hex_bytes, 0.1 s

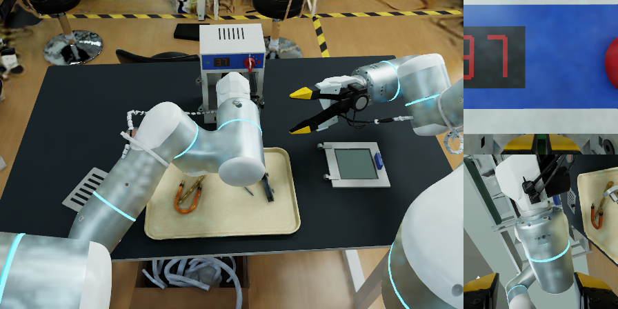R 146 639 622, -93 -5 -36, 7 95 -31, 79. L 4 702 856, -5 3 100, 100 0 5, 8. Camera 857, 1 79 62, 100 -1 0

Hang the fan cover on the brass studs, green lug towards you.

8008008008008008006F77F2800801800800800FFF
